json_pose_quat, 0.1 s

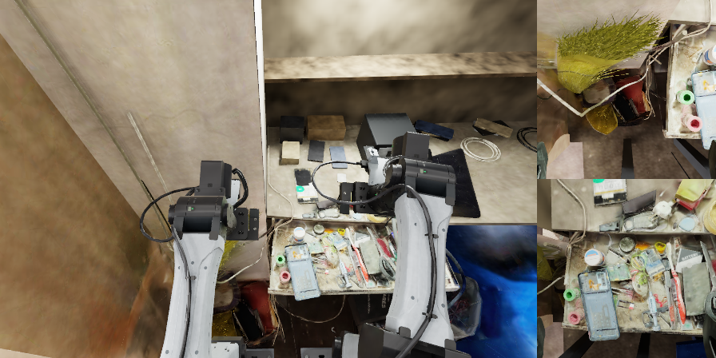R 293 -176 269, 44 16 -88, -1 -98 -18, 98. L 257 133 243, 43 -1 -90, -3 -100 0, 98. Camera -61 32 802, 64 1 -77, -1 -100 -2
{"right": {"position": [0.293, -0.176, 0.269], "rotation": [0.088, -0.970, 0.024, -0.225], "gripper": 0.098}, "left": {"position": [0.257, 0.133, 0.243], "rotation": [0.003, 0.975, -0.014, 0.221], "gripper": 0.098}}

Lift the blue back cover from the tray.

{"right": {"position": [0.300, -0.167, 0.271], "rotation": [0.150, -0.962, 0.048, -0.222]}, "left": {"position": [0.255, 0.110, 0.228], "rotation": [-0.002, 0.972, 0.017, 0.235]}}
